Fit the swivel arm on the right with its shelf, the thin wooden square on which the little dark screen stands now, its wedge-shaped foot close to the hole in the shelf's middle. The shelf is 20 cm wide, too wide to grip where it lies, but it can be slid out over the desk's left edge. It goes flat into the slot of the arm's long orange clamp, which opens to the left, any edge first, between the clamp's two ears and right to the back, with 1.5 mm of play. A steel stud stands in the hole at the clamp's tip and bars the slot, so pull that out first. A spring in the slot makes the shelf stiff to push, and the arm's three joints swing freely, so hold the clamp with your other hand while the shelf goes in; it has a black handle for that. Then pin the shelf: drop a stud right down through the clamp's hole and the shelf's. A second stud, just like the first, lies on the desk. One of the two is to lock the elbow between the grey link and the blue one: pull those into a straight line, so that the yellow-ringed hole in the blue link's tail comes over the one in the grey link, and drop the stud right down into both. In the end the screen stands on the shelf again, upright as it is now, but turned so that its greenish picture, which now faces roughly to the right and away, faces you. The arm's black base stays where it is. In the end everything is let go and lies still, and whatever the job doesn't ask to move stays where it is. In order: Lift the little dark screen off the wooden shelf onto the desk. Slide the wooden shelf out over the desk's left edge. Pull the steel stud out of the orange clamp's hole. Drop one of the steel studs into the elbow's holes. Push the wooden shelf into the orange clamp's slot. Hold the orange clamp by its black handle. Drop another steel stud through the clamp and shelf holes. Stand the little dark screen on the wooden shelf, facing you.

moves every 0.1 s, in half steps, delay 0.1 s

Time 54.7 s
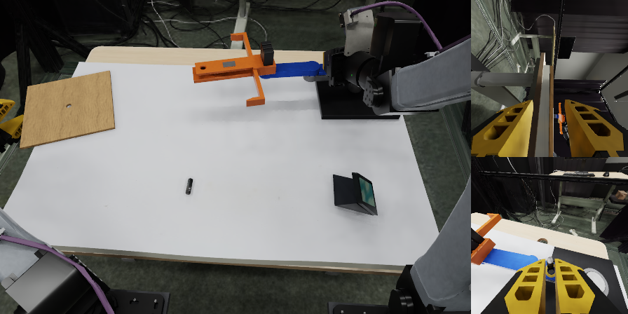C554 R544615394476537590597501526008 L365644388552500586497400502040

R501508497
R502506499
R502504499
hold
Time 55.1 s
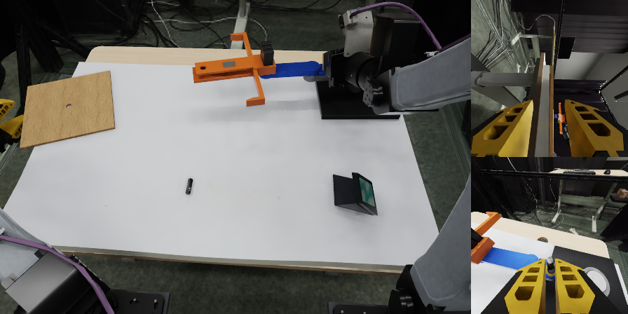C554 R544616394476539589597501526008 L365644388552500586497400502040

hold
hold
hold
hold
R503498501
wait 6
R499504498
R499510498
R499516498497500499493
R499522498
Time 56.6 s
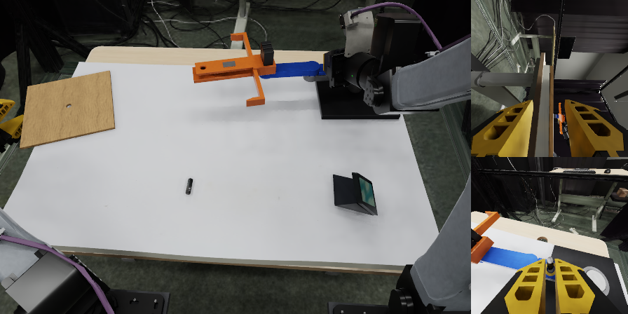C554 R545616394476539589597501526008 L365644388552500586497400502040

R499524498496500501493
R499524498
R499516498
R499510498
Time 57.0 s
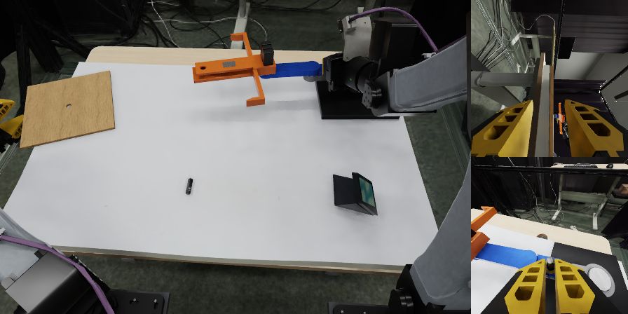C554 R545619394476541588597502526008 L365644388552500586497400502040

hold
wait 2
R500502500500500500514 L514498517500504500500
R500498500500500500513 L528498535500508500500
R500498500500500500511 L532496546500508500500
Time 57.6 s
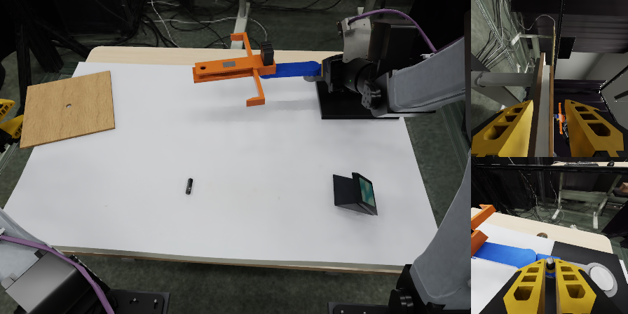C554 R545620394476542588597502526014 L365644388552500586497400502040

L541494555500510500500
R499476498504500499500 L535502549498508497500
R499454498510500501500 L523506535497504495500
R499432498516500499500 L513512527496502493500
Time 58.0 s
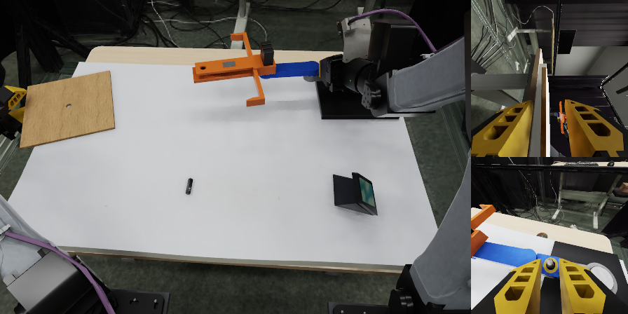C554 R545620394476542588597502526020 L371641395557500582500400500040

R499410498521500498500 L511518524495500492500
R493376493526500500500 L509520518496500493500
R485356488528498499500 L509526513494500494500
R453374487499502496531 L507530507494500494500
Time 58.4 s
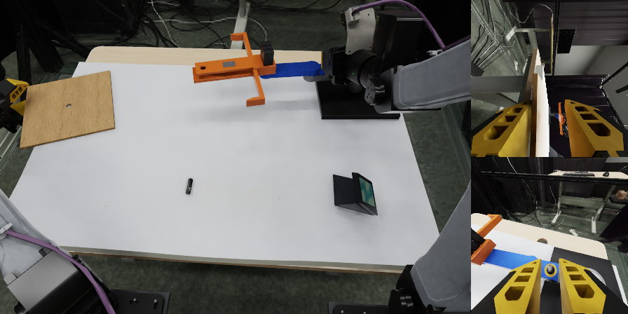C554 R545612394476536590597500526020 L372639398557499582500400499040

R426404486468508492531 L503530505494500494500
R402446485438512490516 L503528505497500495460
R405490472419518489500 L503526505497500495460
R423534460405524486500 L505524504497500495483
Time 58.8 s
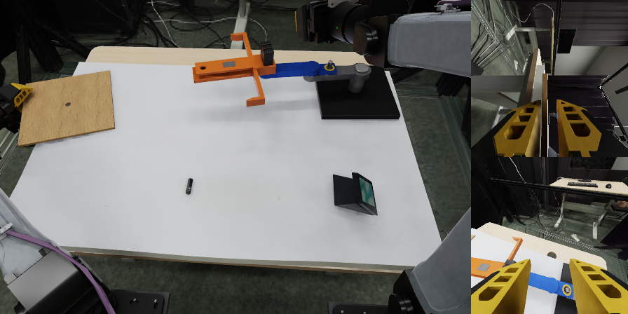C554 R530591397474540588596500528050 L372641398558500582498400501012

R435578456394528481500 L505510504499500498494
R445610450400526479500 L502498503500500500494
R452612441412522479500 L502498503500500500494
R471594438435518481500 L501486502
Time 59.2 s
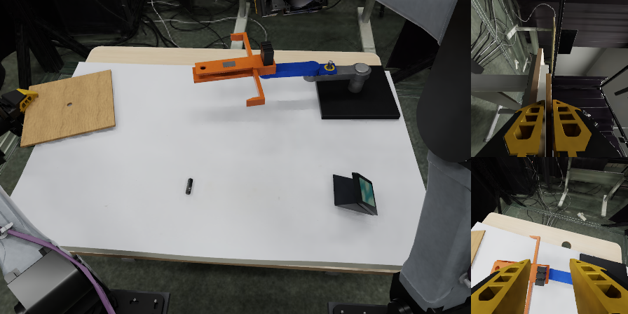C554 R515590400479565573597505523050 L373643399557500582497400502006

R483568449456516484500 L498474501
R500542457472514487500 L497452499
R508522468483510489500 L497428499
R512510478489508490500 L502396499
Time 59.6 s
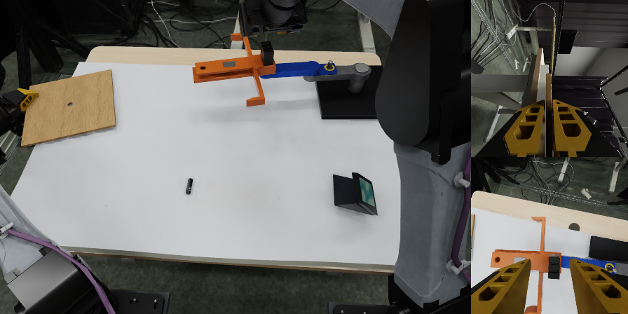C554 R509601395485582555598506518050 L373643399557500582497400502006

R511506481492508491500 L508362497
R510506482492506491500 L534356490503496505494
R510506482492506491500 L563368483503494505494
R506506484493504493500 L592406473502492503494
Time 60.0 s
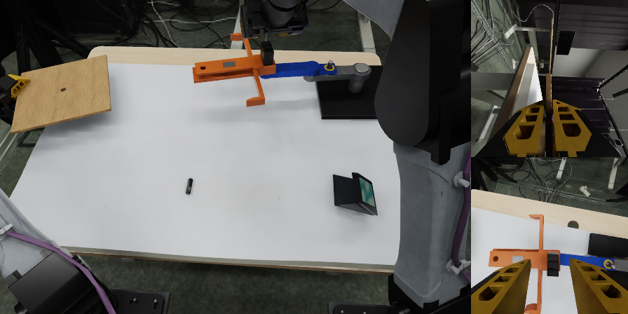C554 R509602395487583554599505515050 L375630398556500583496400503006

R504506488494502494500 L606436471503490505494
R502506492 L607452473507490507494
R501504497 L598448478511490510494
L578440487516494513494
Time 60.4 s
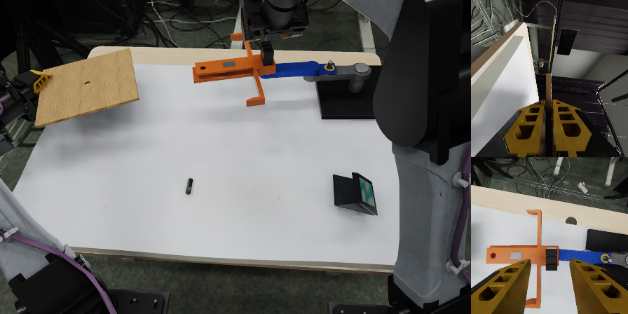C554 R510602393491585552599502514050 L394627394554503584491401509006

L563436494516496513494
L552438499516500513494
L553444501514504510494
L555448504514508510494
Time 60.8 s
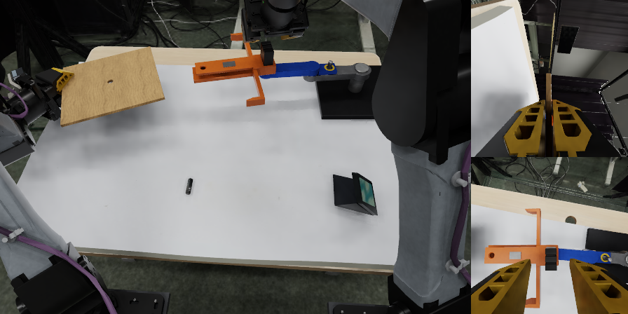C554 R510603393491585552599502514050 L405625394554503584493401508006

L558452505513512508494
L554452503513512508494
L549452501513510508494
L529452497513506508494
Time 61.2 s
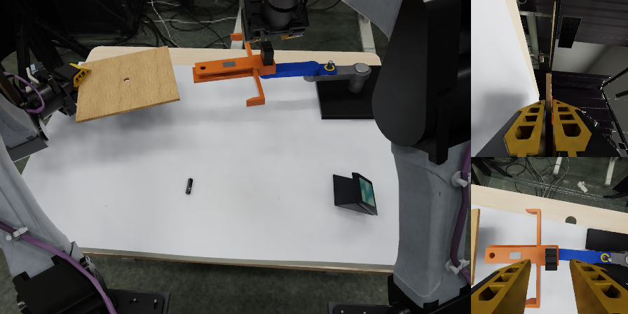C554 R510602393491585552599502514050 L414625396559503580494400508006

L514452493513504508494
L503452491513500508494
L501452490513500508494
L501452490513500508494
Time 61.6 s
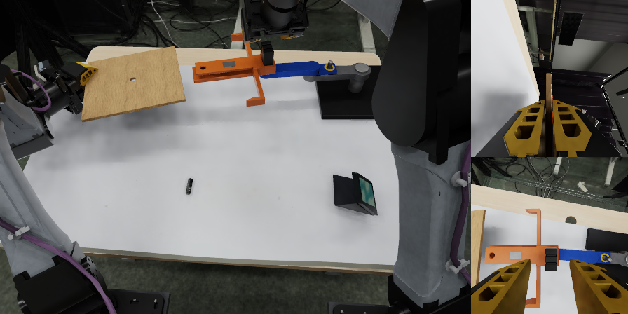C554 R510602393491585552599502514050 L417625397561503579494400508006

L501452490513500508494
L499456491512500507494
L498470494511500505494
L499488496507500503494
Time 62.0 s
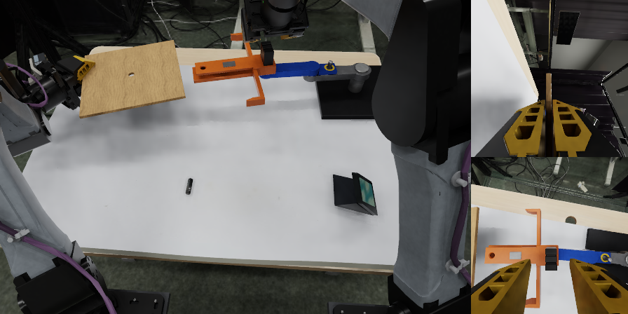C554 R510602393491585552599502514050 L417619396561501579497400504006

hold
L501504497
L500504500
L500504500
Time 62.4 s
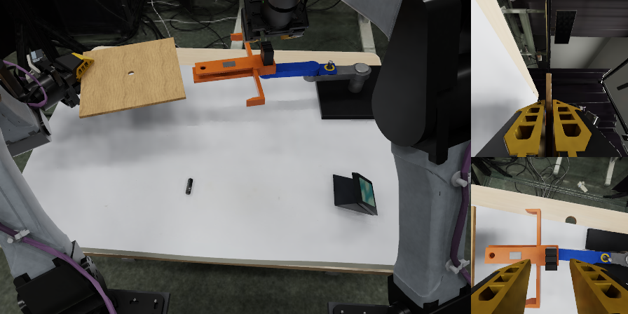C554 R510602393491585552599502514050 L417618396561500579499400501006

L500506500
L500506500
L500506500
L500506500
L500506500
L500504500
L500506500
L500506500
L502504499
L500504500
L502504499
L500504500
R501516502499500498500 L503506515497506499494
R499532503495500496500 L504506528497510499494
R502546503492502496500 L504508543497514499494
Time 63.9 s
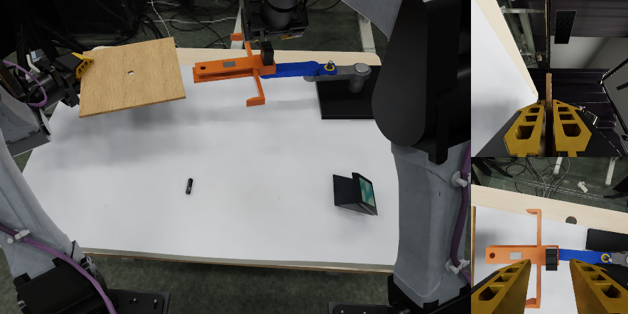C554 R510603393491585552599502514050 L417617397561500579498400501006

R503556501489502495500 L505512547496516498494
R504546499489502495500 L514516546493518497494
R503534498492502496500 L517518541493520497494
R505524497495502496500 L515516531492516496494
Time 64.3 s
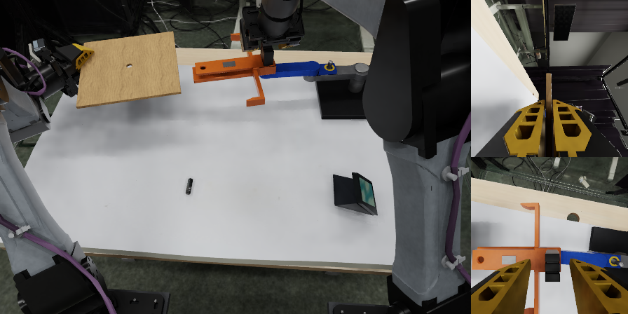C554 R509609394492587548599501514050 L416617404565499576500400499006

R505518497 L512516526492514496494
R505516497496502498500 L512516521491512497494
R505518497 L511514524492512496494
R507518496 L512512518493510497494
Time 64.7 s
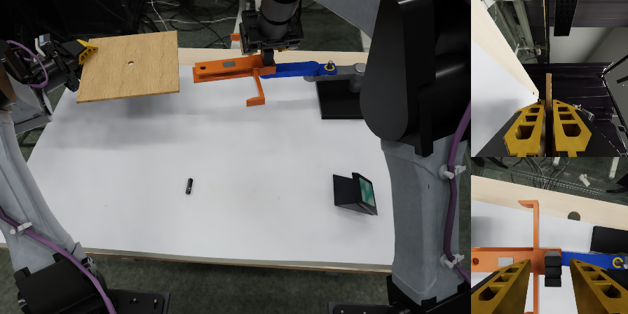C554 R509611394492588547599501514050 L417618407569499573499400499006

R507516496 L510514512493508497494
R507514496 L509514506493506497494
R507512496 L508512504493506497494
R507514496 L506510506494504499494
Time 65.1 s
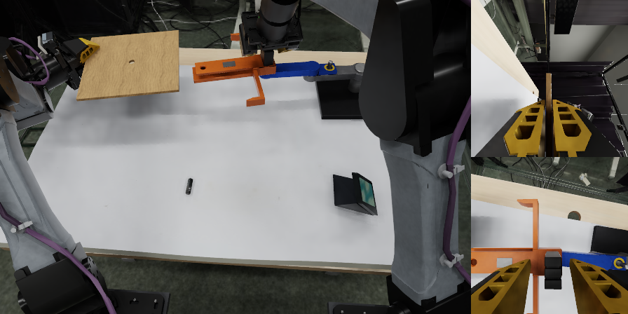C554 R509611394493588547599501514050 L417618409571499571499400500006

R507514496496502498460 L506510506494504499494
R507514496496502498460 L506508506496504498494
R507512496496502498477 L505508504
R500512493496500501489 L504506499
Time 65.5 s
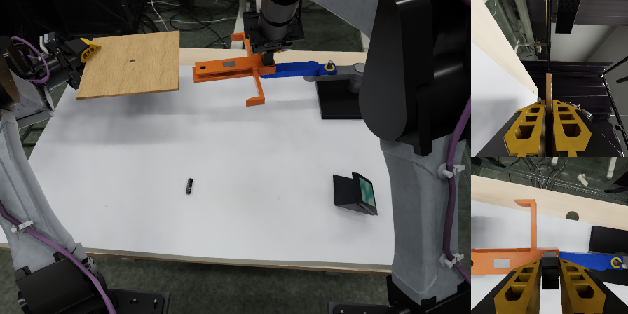C554 R510611394494588547599500513020 L418619410572500570498400502006

R500512493496500501489
R501512494496500501489 L499496498
R501512494
R501512494
R501512494
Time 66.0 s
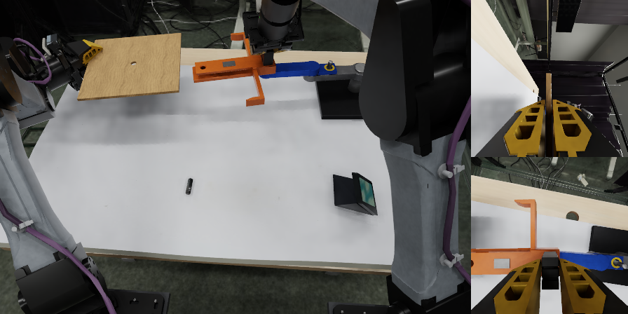C554 R510611394494588548599500513020 L418620410572500569497400503006

R500512493
R501512497494508499490
R499512503494516499490
R499510506496520498490
R498510508494522499490
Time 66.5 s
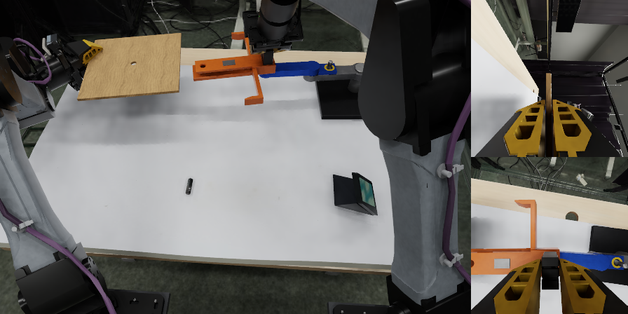C554 R510611395495587548600500510020 L418620410572500569497400503006

R498510504494522499490
R497510499493516497490
R498512494493512497490
R497512492493506497490
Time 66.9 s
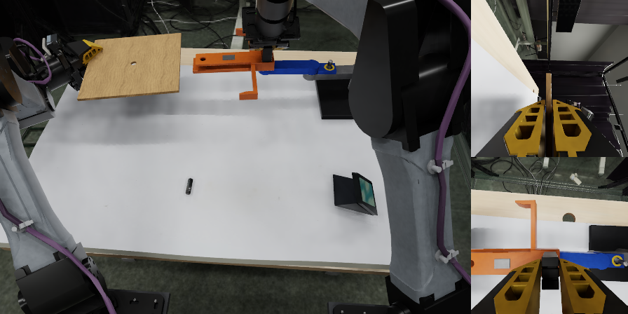C554 R510611397499587549600500501020 L418620410572500569497400503006

R496510491493504497490
R496512491492502498490
R495512492492502498490
R496512491492502498490
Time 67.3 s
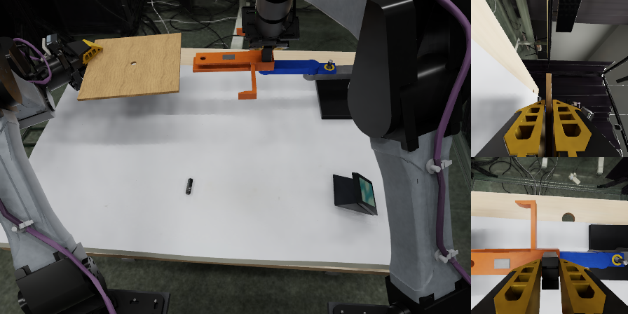C554 R510611398500587549600500500020 L418620410572500569498400502006

R496512491493502497490
R495512489493502497490
R495512489493502497490
R498508489492502498490 L514498503
R498502489492502498490 L529500505498504501494
R498502489492500498490 L540500507
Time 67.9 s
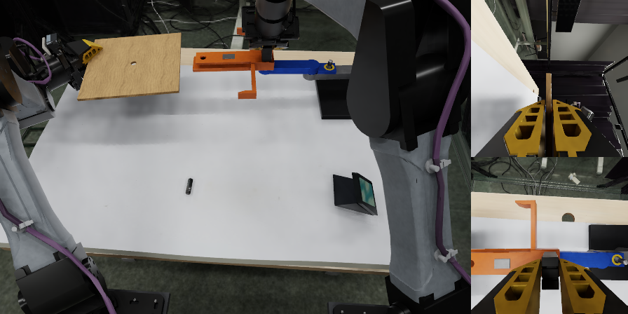C554 R510611398500587549600500499020 L418620410572500569498400502006

R500502488493500497490 L550500508498506501494
R498502487493500497490 L552500506497506499494
R498504487493500497490 L546498508
R498502487493500497490 L543498507500500500494
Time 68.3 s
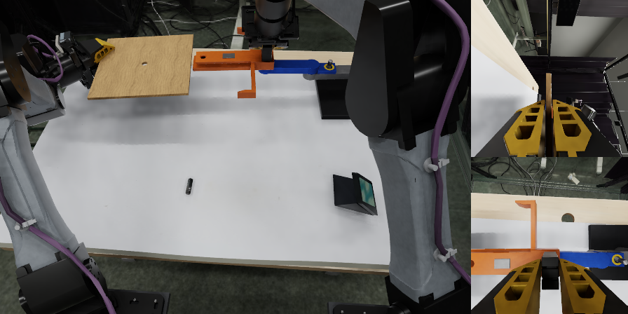C554 R510611398501587549600500498020 L425620410576500565498400502006

R498504487493500497490 L548496507
R498502487493500497490 L559494506
R498502489494498499490 L573492505
R497502488494496499490 L585488506505504504494
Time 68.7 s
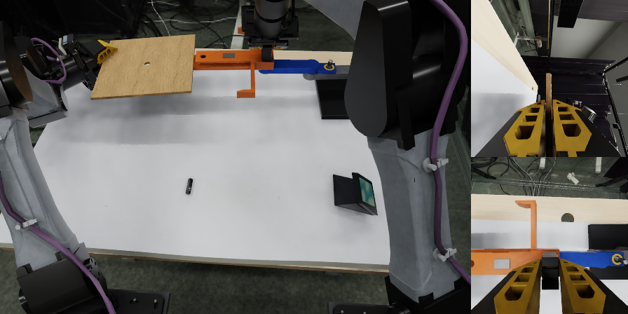C554 R510611398501587549600500497020 L426621410574500567496400505006

R497502488494496499490 L594488505506506506494
R497502488494496499490 L591490500506506506494
R497502488494496499490 L601494501502508503494
R497502488494496499490 L611496501502510503494
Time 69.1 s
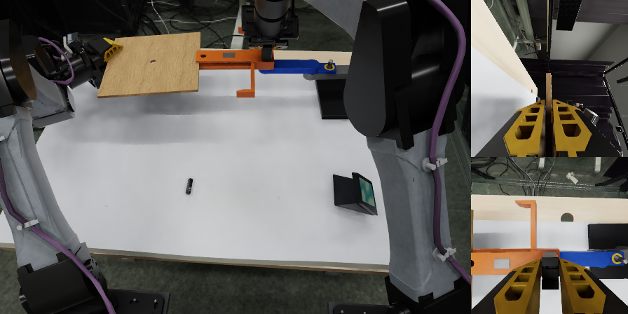C554 R511611398502587549600500496020 L431620411572500569497400503006

R496502491 L600498499499510503494
R496502493 L569500495498508501494
R497502495 L544500495
L530502495
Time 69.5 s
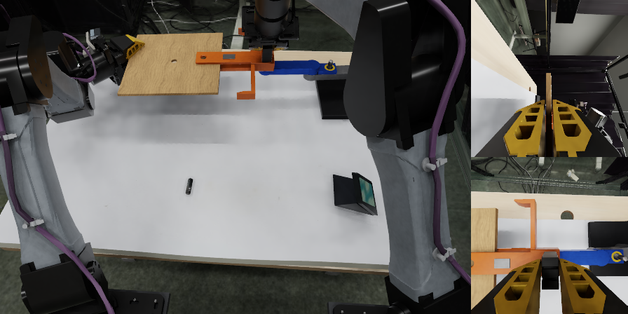C554 R511611397502588547600500497020 L442619412575499566498400501006

L523502495
L523502495
L523502495
L521502496
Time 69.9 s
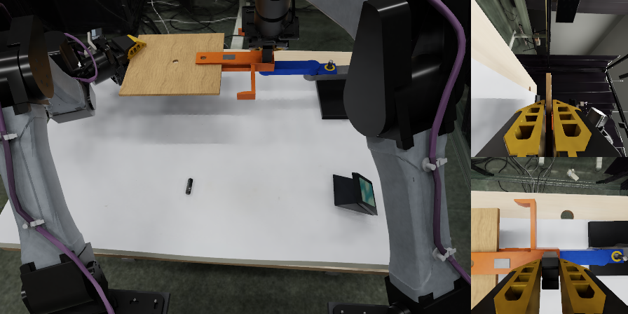C554 R511611397502588547600500497020 L443619412575499566498400501006

L521502498
L512502500
L504504499
L504504499
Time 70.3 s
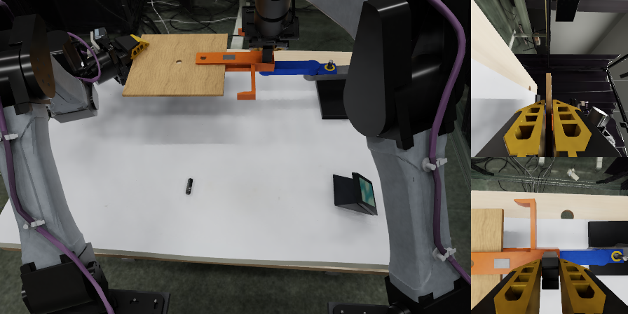C554 R511611397501588547600500497020 L444619411575499566498400501006

R501502502 L511502502496498501494
R503504501 L518498505
R503504501 L525498505
R503504501 L529500505
